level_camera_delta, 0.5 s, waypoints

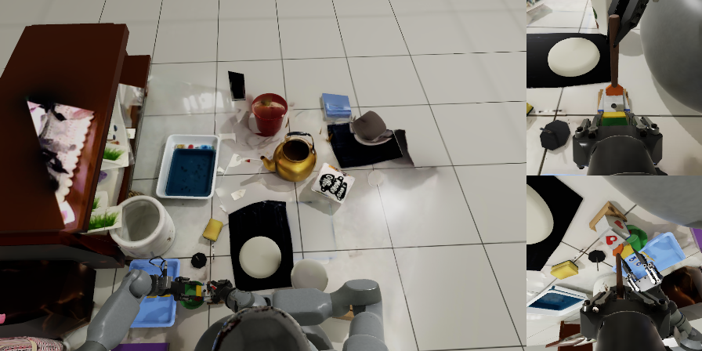R -216 1305 231, -61 68 39, -64 -13 -76, 12. L -282 1428 225, 57 82 5, 10 0 -100, 43. Camera 1542, 0 88 48, 100 0 0

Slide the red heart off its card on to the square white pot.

R497510500500499500488 L497503500500500500489
